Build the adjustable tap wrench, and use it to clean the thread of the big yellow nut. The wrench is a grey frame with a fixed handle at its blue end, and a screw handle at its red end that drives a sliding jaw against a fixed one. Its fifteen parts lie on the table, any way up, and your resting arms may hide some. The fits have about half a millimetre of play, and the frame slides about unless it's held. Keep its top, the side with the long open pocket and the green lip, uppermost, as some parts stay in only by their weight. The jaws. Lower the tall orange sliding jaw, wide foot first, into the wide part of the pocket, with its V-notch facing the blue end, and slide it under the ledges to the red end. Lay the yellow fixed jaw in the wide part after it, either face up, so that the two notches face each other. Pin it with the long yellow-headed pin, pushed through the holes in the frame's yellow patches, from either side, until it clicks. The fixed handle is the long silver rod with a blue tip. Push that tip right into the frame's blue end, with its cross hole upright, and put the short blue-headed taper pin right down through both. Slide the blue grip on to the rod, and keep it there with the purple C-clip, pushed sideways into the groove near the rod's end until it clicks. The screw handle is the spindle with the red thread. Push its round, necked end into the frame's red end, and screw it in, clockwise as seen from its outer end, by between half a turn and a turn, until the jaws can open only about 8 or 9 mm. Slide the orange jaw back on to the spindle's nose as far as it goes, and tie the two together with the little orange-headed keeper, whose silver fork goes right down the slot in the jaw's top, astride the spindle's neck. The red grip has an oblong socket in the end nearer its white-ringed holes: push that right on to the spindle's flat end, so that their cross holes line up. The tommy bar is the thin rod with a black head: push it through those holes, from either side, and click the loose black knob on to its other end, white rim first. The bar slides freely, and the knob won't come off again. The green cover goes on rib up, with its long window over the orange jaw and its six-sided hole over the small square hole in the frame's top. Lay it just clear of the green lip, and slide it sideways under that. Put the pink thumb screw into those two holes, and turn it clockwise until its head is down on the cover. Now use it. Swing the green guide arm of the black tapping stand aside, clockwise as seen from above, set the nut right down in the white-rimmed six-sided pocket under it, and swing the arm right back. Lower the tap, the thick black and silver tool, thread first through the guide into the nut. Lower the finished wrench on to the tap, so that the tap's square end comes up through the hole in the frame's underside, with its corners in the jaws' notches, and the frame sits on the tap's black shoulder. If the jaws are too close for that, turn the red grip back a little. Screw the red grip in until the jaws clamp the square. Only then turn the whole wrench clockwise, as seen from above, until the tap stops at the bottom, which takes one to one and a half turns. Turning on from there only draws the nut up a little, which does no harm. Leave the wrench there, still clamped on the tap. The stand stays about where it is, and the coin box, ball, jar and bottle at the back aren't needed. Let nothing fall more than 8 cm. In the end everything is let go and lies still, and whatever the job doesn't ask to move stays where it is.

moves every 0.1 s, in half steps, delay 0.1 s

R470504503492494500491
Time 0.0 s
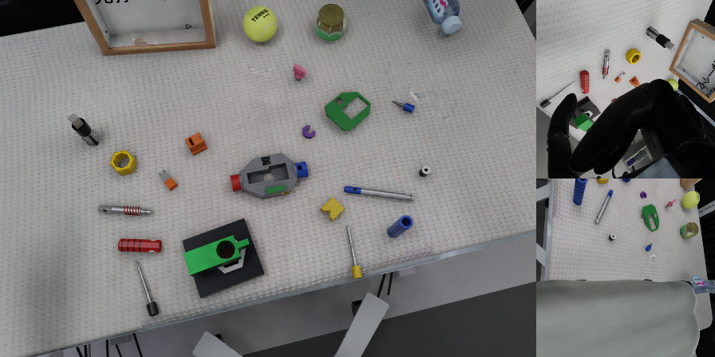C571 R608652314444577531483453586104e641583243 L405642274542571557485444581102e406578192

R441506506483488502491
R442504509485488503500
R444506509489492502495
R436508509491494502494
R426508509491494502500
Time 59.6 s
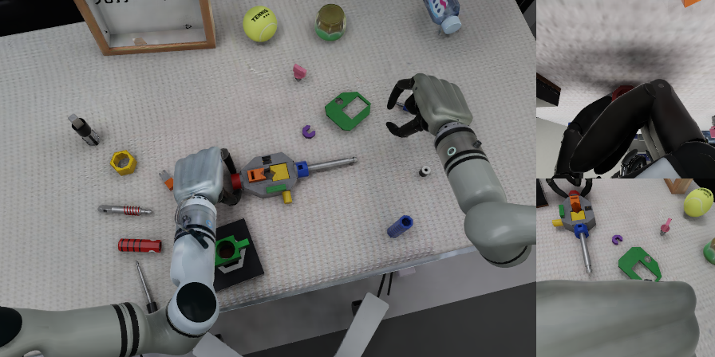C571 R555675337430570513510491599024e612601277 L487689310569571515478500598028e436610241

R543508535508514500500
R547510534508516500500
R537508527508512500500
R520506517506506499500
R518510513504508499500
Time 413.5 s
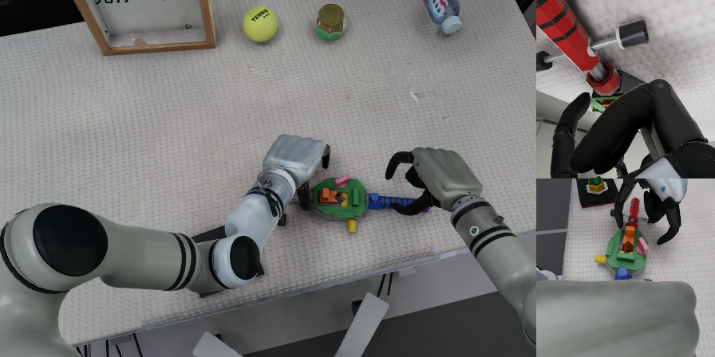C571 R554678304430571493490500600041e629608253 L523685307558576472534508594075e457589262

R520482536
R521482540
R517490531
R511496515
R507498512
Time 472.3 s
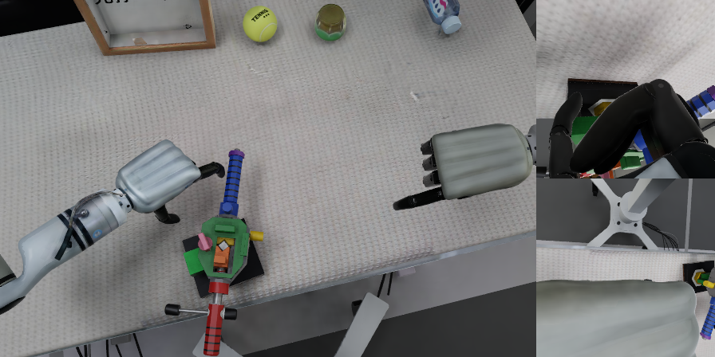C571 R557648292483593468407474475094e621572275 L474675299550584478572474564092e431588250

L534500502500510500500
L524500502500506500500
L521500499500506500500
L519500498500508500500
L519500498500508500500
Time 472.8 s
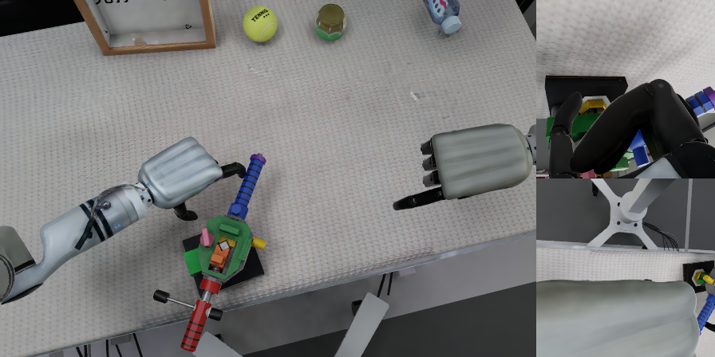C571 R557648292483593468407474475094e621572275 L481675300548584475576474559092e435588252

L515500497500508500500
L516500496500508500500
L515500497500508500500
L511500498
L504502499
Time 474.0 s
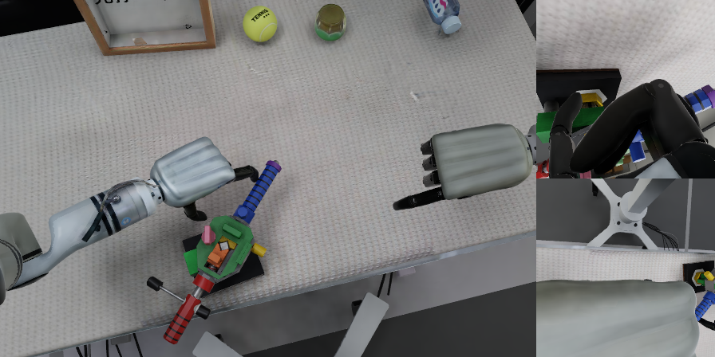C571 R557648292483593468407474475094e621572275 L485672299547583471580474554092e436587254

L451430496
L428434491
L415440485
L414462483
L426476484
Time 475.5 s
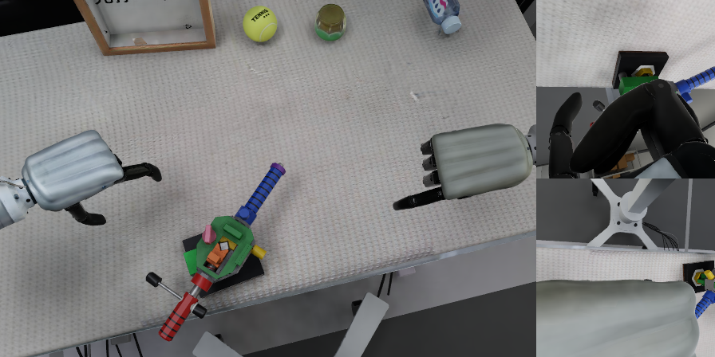C571 R557648292483593468407474475094e621572275 L451654292547584471580474554092e422580244

L487502495
L489502495
L492502498
hold
hold
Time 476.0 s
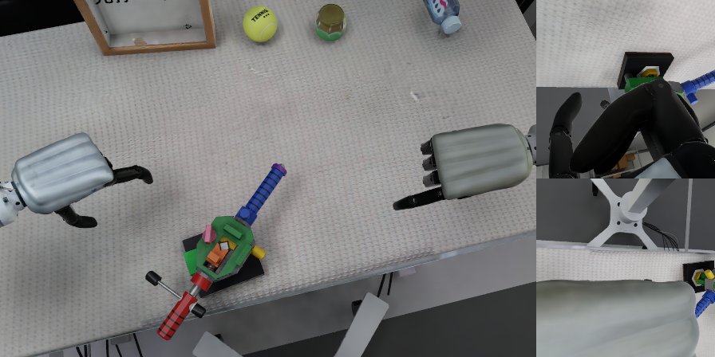C571 R557648292483593468407474475094e621572275 L448655291546584471580474554092e421582242

hold
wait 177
L500500498493488496495
L501500494488474491495
L498500491486468490490
L498498489484468490491
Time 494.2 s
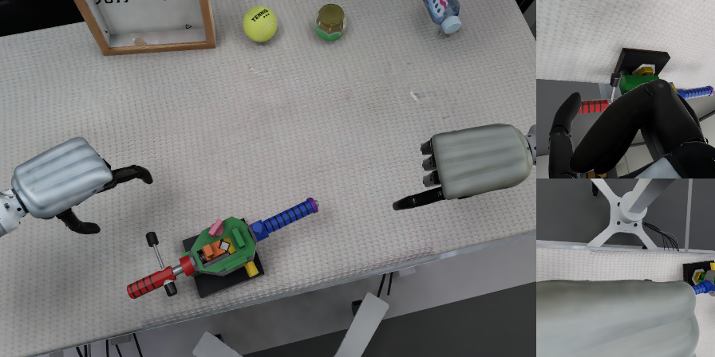C571 R557648292483593468407474475095e621572275 L449655290553580472572474564091e421578242

L499498485484468488489
L500500482484468488493
L502504476484466490490
L500502473486466490492
L501502471484468488489
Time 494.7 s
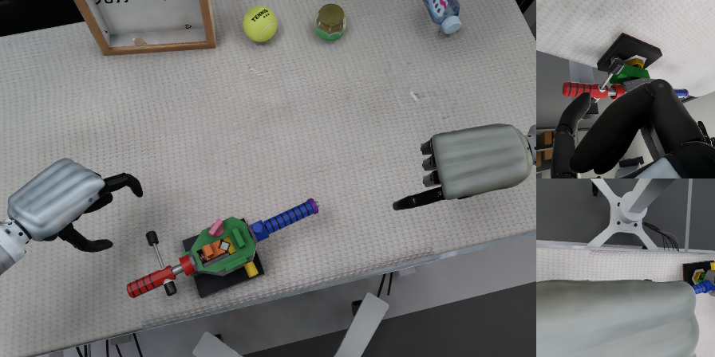C571 R557648292483593468407474475095e621572275 L450656285568570479548479585072e419571239

L501504471484468488492
L501508471484468490490
L501508469484468490493
L503510470484468490490
L503510472484466488492
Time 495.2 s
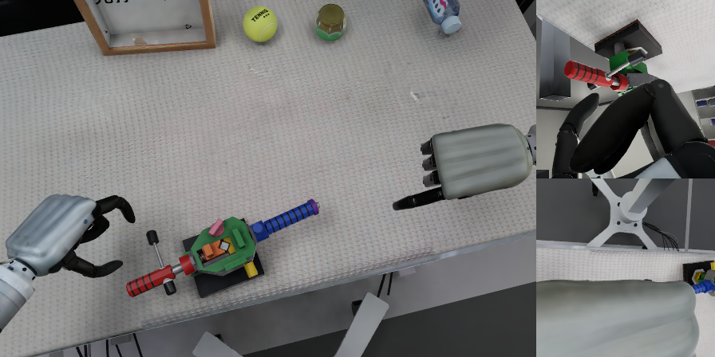C571 R557648292483593468407474475095e621572275 L450658277579561491520488597052e416568236

L502512474484466488490
L502514476484470488493
L501508486489482493500
L500510490491484494500
L500510490491480494500
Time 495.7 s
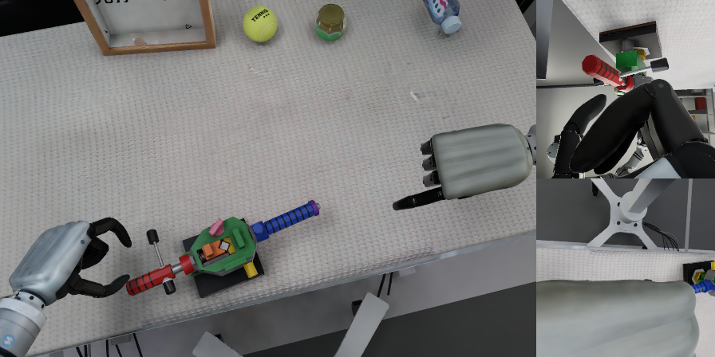C571 R557648292483593468407474475095e621572275 L451660271585553504495500600039e414569233

L501512488491480494500
L503506495495488495500
L503506497495488495500
L501510496491482494500
L501514494489480493500
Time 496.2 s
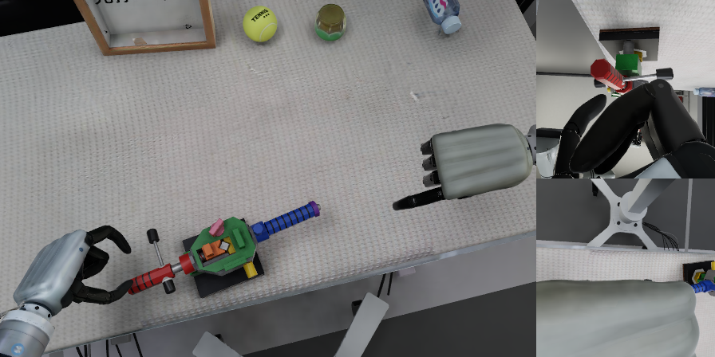C571 R557648292483593468407474475095e621572275 L451663269586550513481507598039e413571231

L501510496493486496500
L502504499497494497500
hold
hold
hold
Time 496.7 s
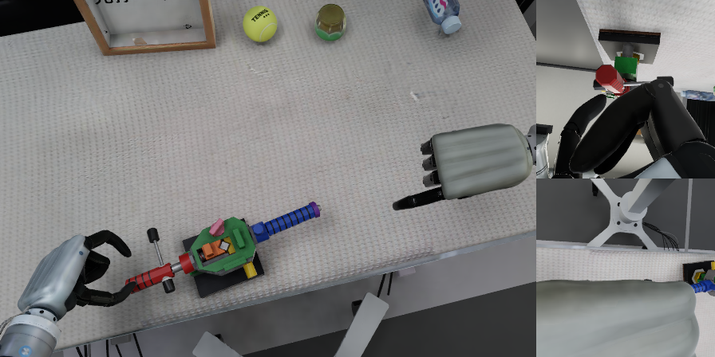C571 R557648292483593468407474475095e621572275 L451664268586548518473512596039e413573231

L505506487500492500500
L508510477500484500500
L507510479500482498500
L504512491500490498500
L501514496
L500514500
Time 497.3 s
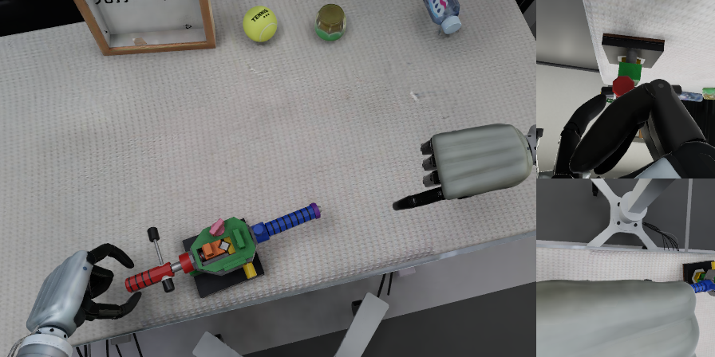C571 R557648292483593468407474475095e621572275 L452667265584548526465512593039e412580228

L500514498
L500514498
L502512499500500500485
L504508501500500500485
L502502500500500500473
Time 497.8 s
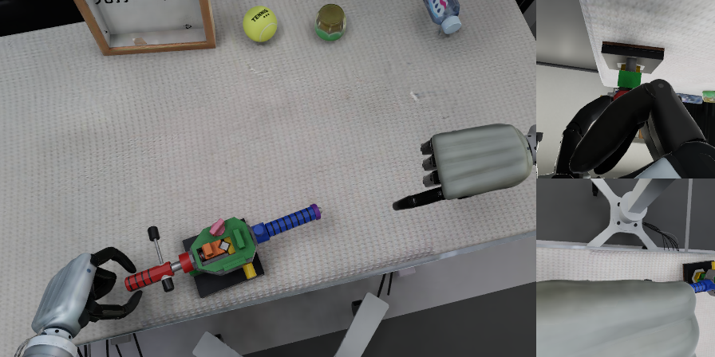C571 R557648292483593468407474475095e621572275 L453670265584548526464512593026e412583228

L500500500500500500479
L500500500500500500484
L500500500500500500484
L500500500500500500484
L500500500513500505490
L500500500526500511490
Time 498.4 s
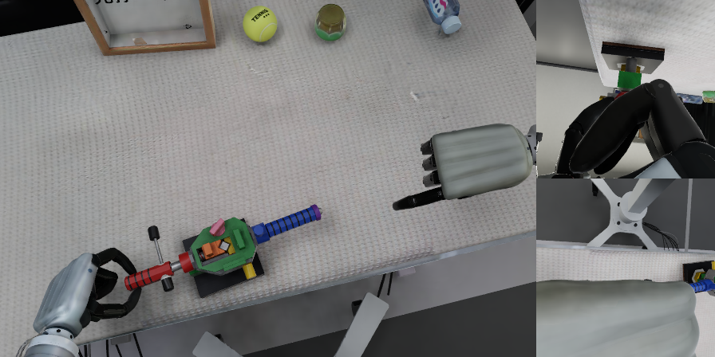C571 R557648292483593468407474475095e621572275 L453670265583548527465510593020e412585227

L502500499531498510490
L502498500531498510490
L502498500531498510490
L502498500531498510490
L501498502531498510490
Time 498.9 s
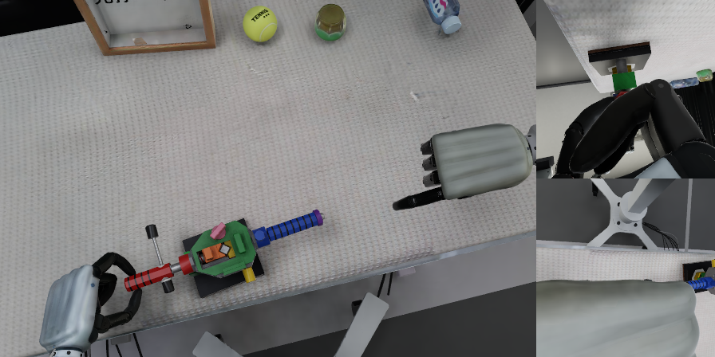C571 R557648292483593468407474475095e621572275 L453671264578548540465482592020e415602216

L501498502532500512490
L502498500532500512490
L502498500532498512490e530550446
L502498500519498507490e518526461
hold
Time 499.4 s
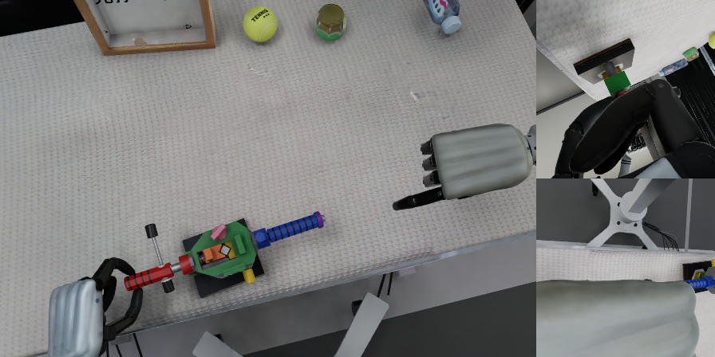C571 R557648292483593468407474475095e621572275 L453671265573543552467455583021e421615207

hold
hold
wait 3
L495500521498518500490
L488502540498532500490
L487500552495540503490
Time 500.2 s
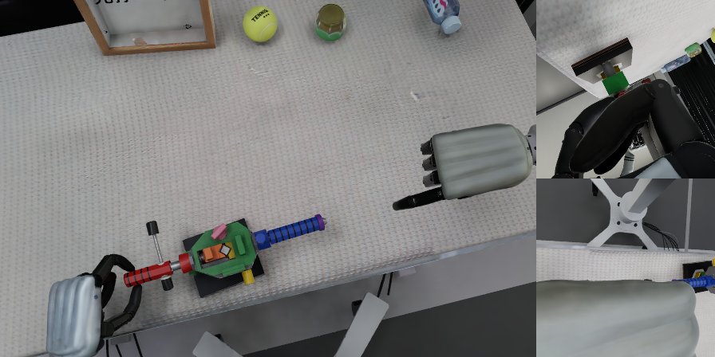C571 R557648292483593468407474475095e621572275 L452671267577542547473455585021e420614208

L489500553493538502490
L494500532497522503490
L496502526497518503490
L497502530494522501490
L498502533497524503490
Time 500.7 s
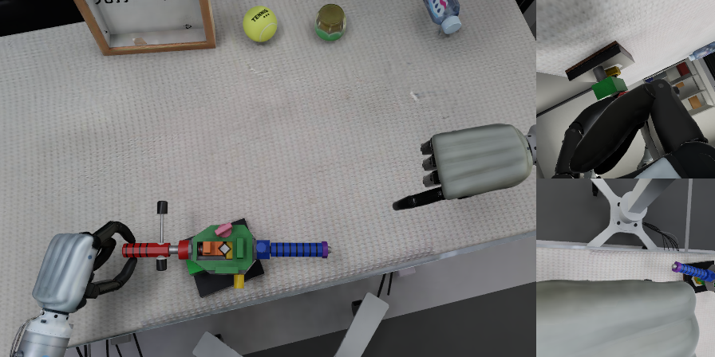C571 R557648292483593468407474475095e621572275 L451671277587543524495458591021e417606218

L497502520498514501490
L498502516498510501490
L498502516498512501490
L498502516500512502490
L498502516500510502490
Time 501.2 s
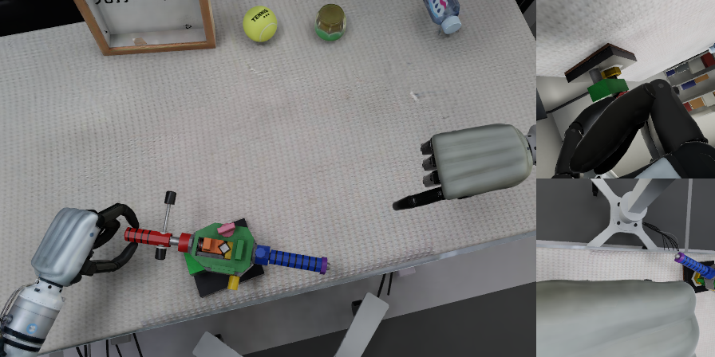C571 R557648292483593468407474475095e621572275 L451671282589544511509460591021e418604224

L498502516500510502490
L498502516500510502490
L497502512500508502490
L497502505
L497502503
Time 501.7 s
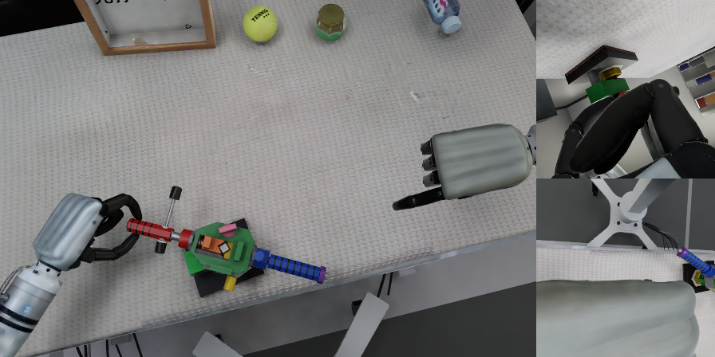C571 R557648292483593468407474475095e621572275 L451670285589545503517460590021e420605226

L496502501
L496502501
L496504501
L496502501
hold
hold
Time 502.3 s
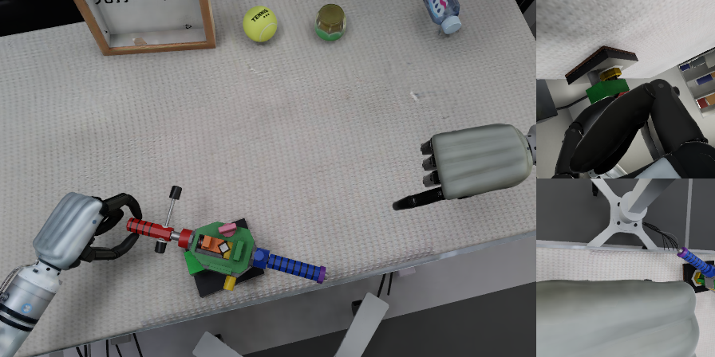C571 R557648292483593468407474475095e621572276 L451671286589545503517460590021e420605226

R475512492492500498500 L498500501500500500514
R448526483484498496500 L500500500500500500509
R445526480484496496500 L500500500502500500505
R447526481488498497500 L500498500500500500514
R443532480490498498500 L498498500500500500514
R440534477490498498500 L498496500500500500508
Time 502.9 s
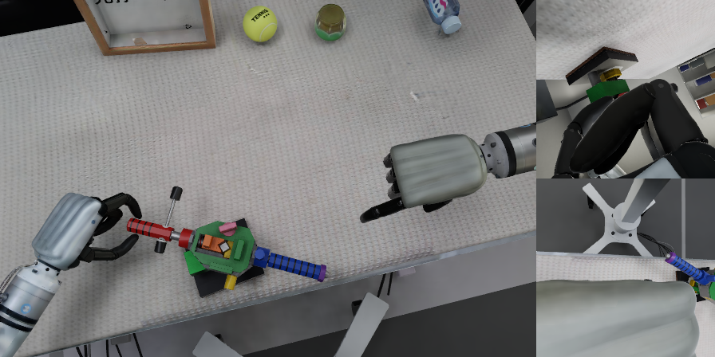C571 R546654288486590458406474476095e616576280 L451671286589545503517460590028e419604226

R443538480490498498500 L492482498
R445542480488498497500 L482466498
R451542482490498498500 L478462499
R464540487492498498500 L469456492
R477542492490498498500 L463448485
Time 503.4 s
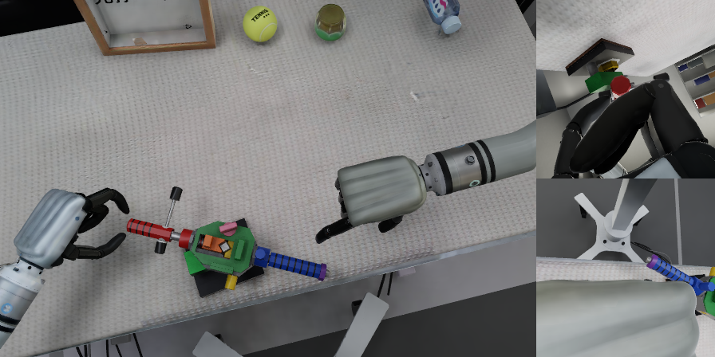C571 R532664283488586450406474477095e608585284 L447665285589545504516460590030e417599226

R483540494490498498500 L459448484
R488534491 L457456475
R496532493 L453462466
R499532494 L450466461
R499520496 L450466459
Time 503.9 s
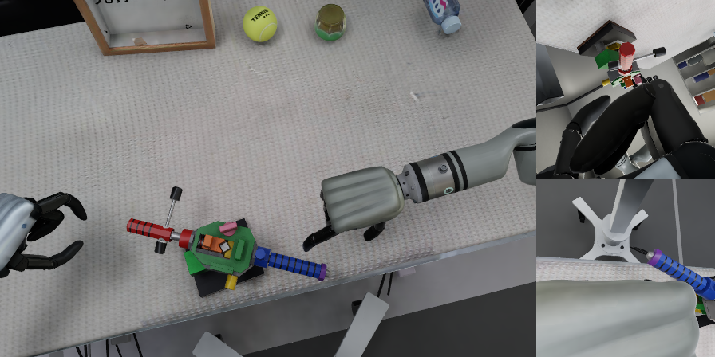C571 R529674282490583446406474477095e602594284 L435653279589545504516460590030e412590223

R499506496 L451470457
L472484472
R499500487 L492496490
R496500474 L503498497
R491500461500496498500
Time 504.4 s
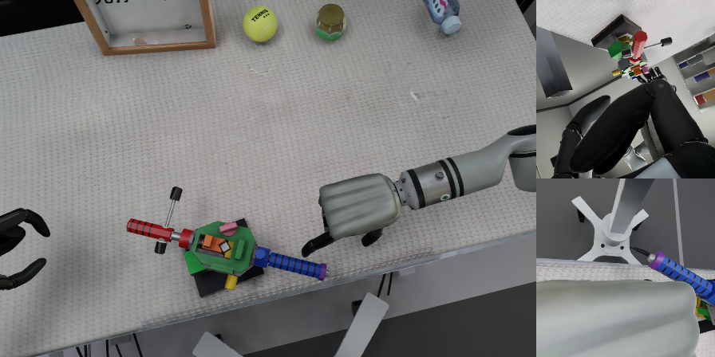C571 R529676279490583446406474477095e602596284 L427648273589545504517460590030e410588218

R487500452500490498500
R472500446500480500500
R462502445502470500500
R451500447507474504500
R448500452513482505500
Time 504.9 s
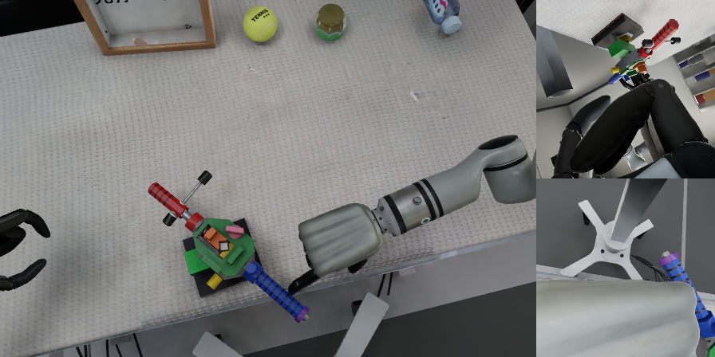C571 R522676267498584446411474462095e597594286 L428648273589545504517460590031e410588218

R466500469507490504500
R470498478513498507500
R468500480522504510500
R474498479515504508500
R480502491513506507500
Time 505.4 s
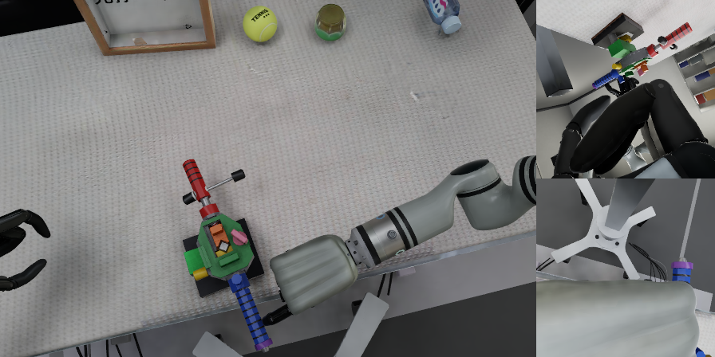C571 R512675259495591459415474454095e596595286 L428648273589545503517460590031e410588218

R477500492517506508500
R479498487513506507500
R487500493507504504500
R489500495505502503500
R486500497507502504500
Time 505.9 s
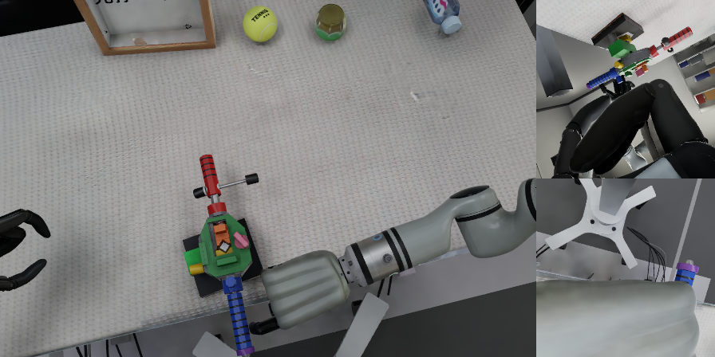C571 R508676257488595470415475454095e600598284 L428648273589545503517460590031e410588218

R485500492507504506500
R487500493509504506500
R487498493507504504500
R493498496
hold
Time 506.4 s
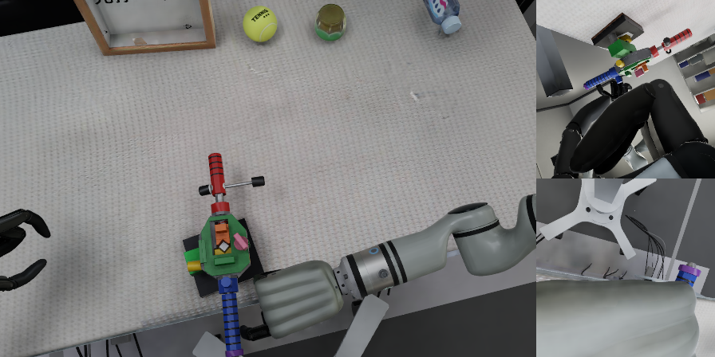C571 R504675255483596478415474454095e602601281 L428648273589545503517460590031e410588218

hold
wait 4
R506478501
R511456505
R530440513
R545434517
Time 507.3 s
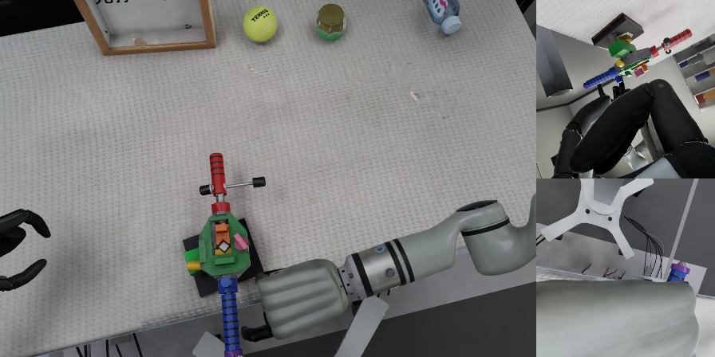C571 R506669256483596477415474454095e605596282 L428648273589545503517460590031e410588218

R567438522
R583446524
R583466522
R574478518
R564488516
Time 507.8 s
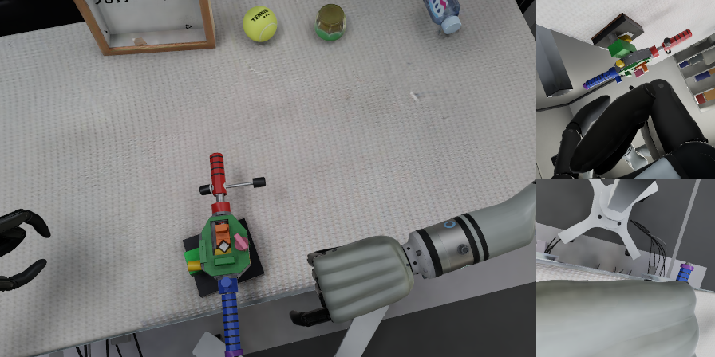C571 R524656260483596477415474454095e615578280 L428648273589545503517460590031e410588218

R540494512
R533500508
R535502507
R535504509
R527502507
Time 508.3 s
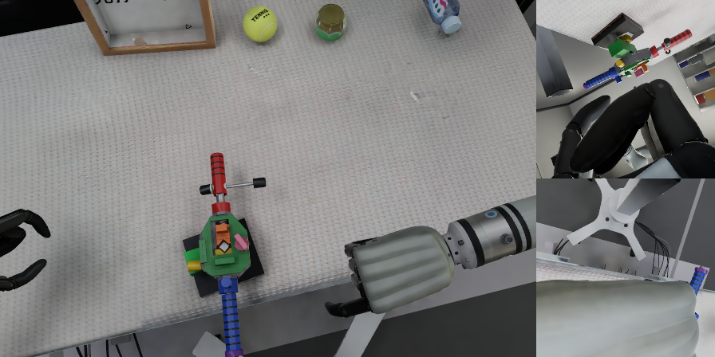C571 R534655263483596478415474454095e619574277 L428648273589545503517460590031e410588218

R523504506
R519502505
R517502504
R516502504
R517502504
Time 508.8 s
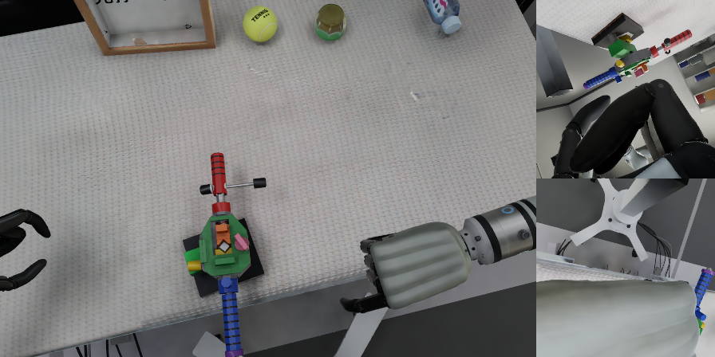C571 R539655264483596478415474454095e620573276 L428648273589545503517460590031e410588218

R516502504
R510502502
R506502499
R504502501
R504502501
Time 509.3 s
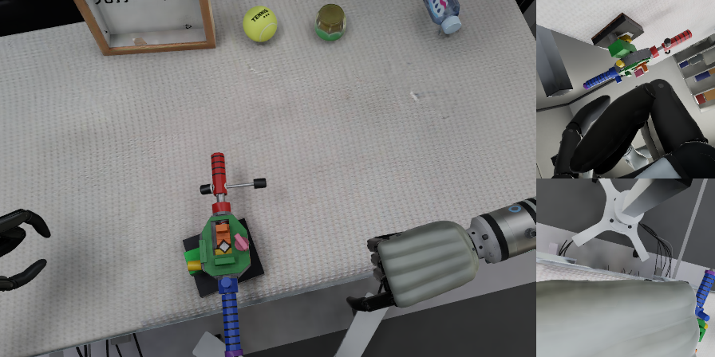C571 R541655265483596478415474454095e621573276 L428648273589545503517460590031e410588218

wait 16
R491506529504508501500 L505502505504506509500
R482514555505514503500 L510502509506512518500
R479516559505516503500 L511500507506512518500
R478516556503512503500 L516500510506512516505
R475518562502510500500 L523502516506512518505
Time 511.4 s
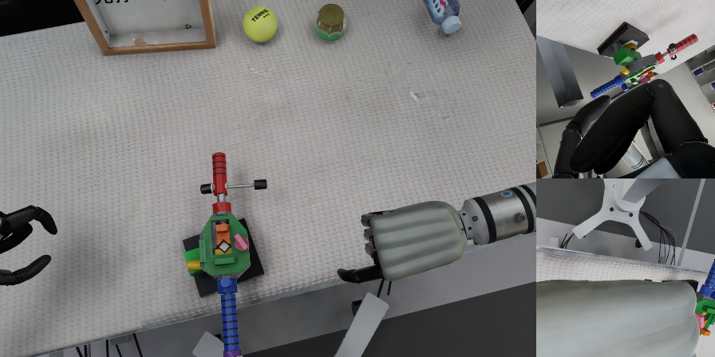C571 R538658275480596483412475461096e620576276 L430648274583555499528459587031e410586221

R472516565503510503500 L526502519506512518500
R481508536503506503500 L516502510502506509500
R479510534501504502500 L521504513502508511500
R473516551501506502500 L532508522504510517500
R468518564503508503500 L540504530506512518500
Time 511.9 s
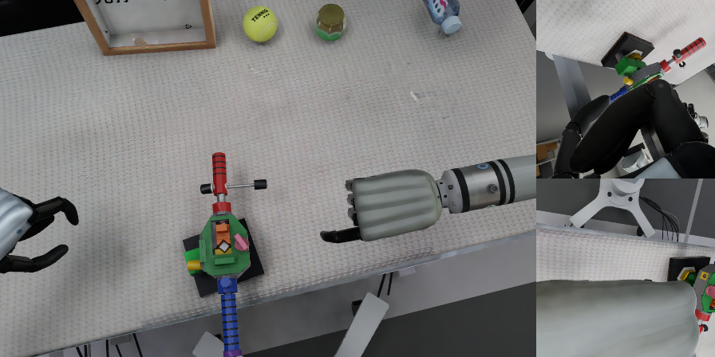C571 R533663288479597486409475466096e616582279 L436649279575566495541459581032e412581227

R479510536 L523502516504508509500
R475510533501506502500 L528504519503508511505
R466518547501508502500 L540508528506510518505
R461522556504510501500 L551506535506512518500
R459520539503510503500 L553508536504512517500
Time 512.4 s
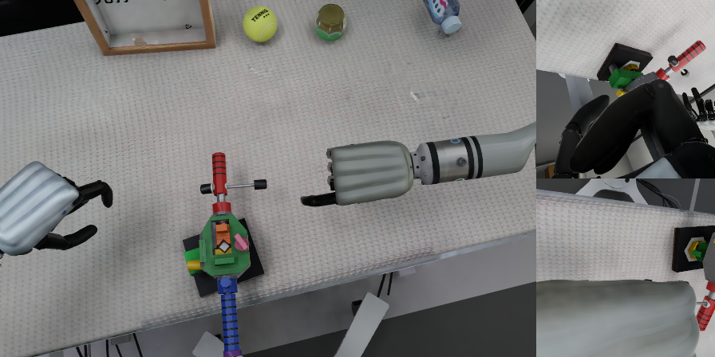C571 R527667301477597490407475472096e610589282 L445651285563577493554462575033e415576235

R460520527501510502500 L556510539505512520500
R464518520501510502500 L551508537506512518500
R478510513 L553508538506512516505
R491502502 L556510540507512520505
R498500501 L555510536504510517500
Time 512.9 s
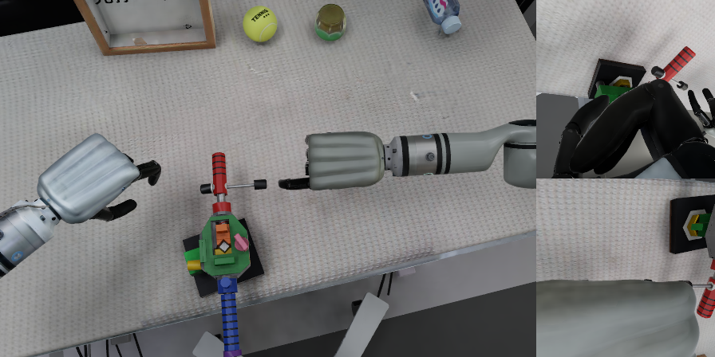C571 R520671307475597494406474478096e605595283 L458653295547588492569469566034e423570244

L555512536504512517505
L556516539507514520505e533488527
L552512533506512516500e526492521
L548516530506512518500
L546518530505512520500
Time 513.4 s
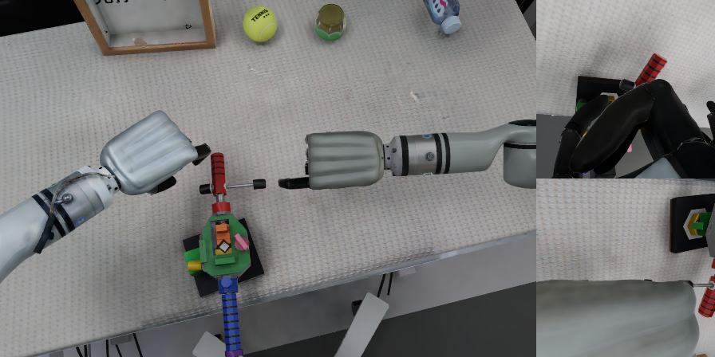C571 R520671307475597494406474478096e605595283 L471656304530595493580478556035e431566251

L544514523504510516500
L532514520504510516500
L525516516504510516500
L523514514505510514500
L518512511503506511500
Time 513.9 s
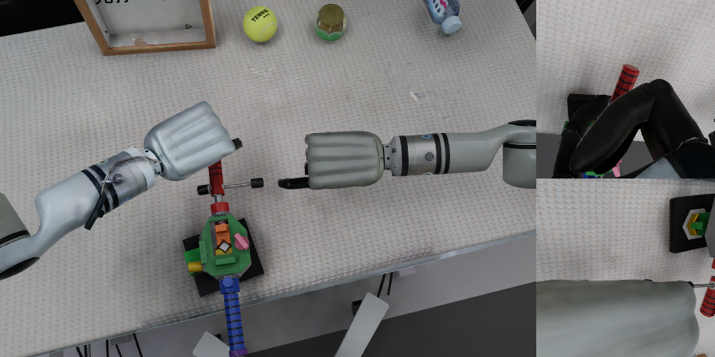C571 R520671307475597494406474478096e605595283 L480660310515599496588489546035e439564256

L513508507502504507500
L509508504501504506500
L507512504503506511500
L509514504505508512500
L508514502502508511500
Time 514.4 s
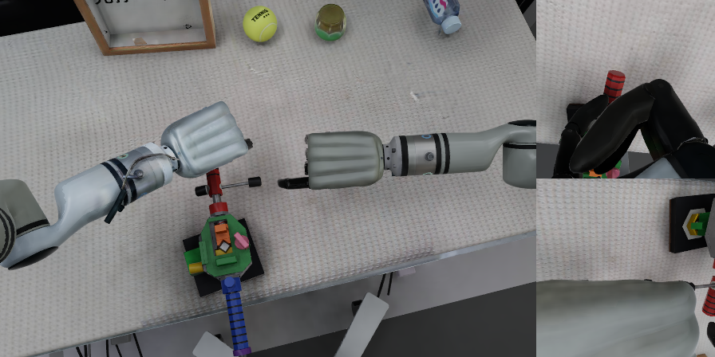C571 R520671307475597494406474478096e605595283 L482662312505600499591495541035e443564258

L505512503502506511500
L504508501502504507500
L502506499
hold
hold
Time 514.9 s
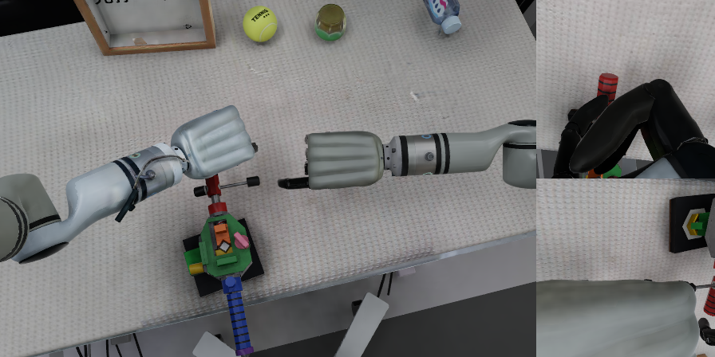C571 R520671307475597494406474478096e605595283 L483664312500600501593500537035e445564259

hold
hold
L500514500
L500526500
L500530498
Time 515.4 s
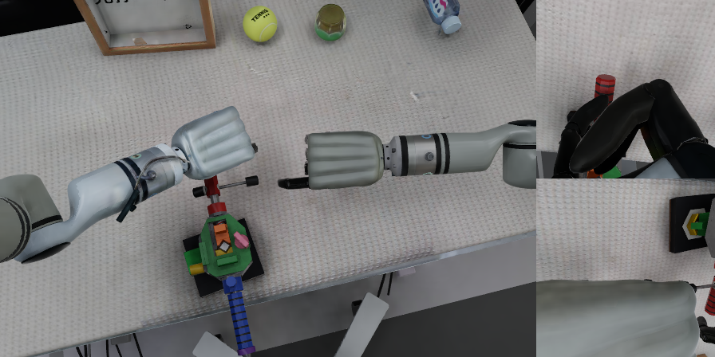C571 R520671307475597494406474478096e605595283 L483666312500600501593500538035e445565259

L502526499
L501520496498500500484
L497518495496500501484
R492508498 L498514493496500501470
R486516499 L496512493497500503477
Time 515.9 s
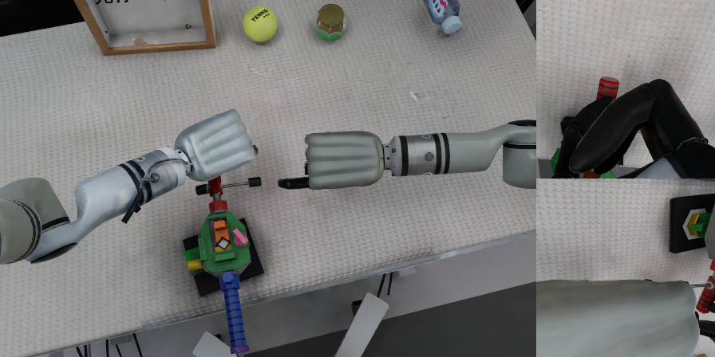C571 R519671307475596494406474478096e605596283 L484669313501600501593499538014e445570260

R482512500 L497508495
R479504501 L499506496
R477500501 L497504495
R478500497 L497504495
R478500497 L499504496
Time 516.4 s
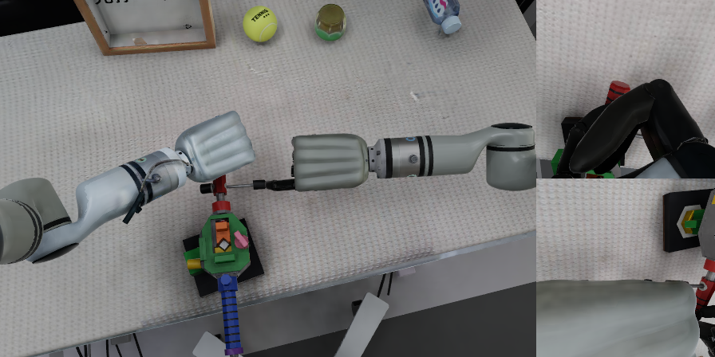C571 R514673307475597494406474478096e602598283 L483670313500600501593500538000e445570260

R476500496 L499504496
R476500496 L499504496
R476502496 L499502498
R500498500
R522496501
